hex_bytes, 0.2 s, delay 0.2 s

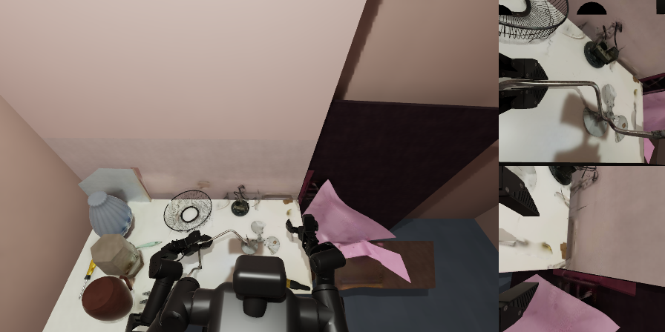R 290 1115 564, -7 57 82, 100 -1 9, 108. L -198 1171 459, 49 73 47, 45 25 -86, 13. Camera 1256, 1 76 65, 100 -2 0

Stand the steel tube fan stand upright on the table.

8008008008008008000006CF7CE7B66E77906DCFFF
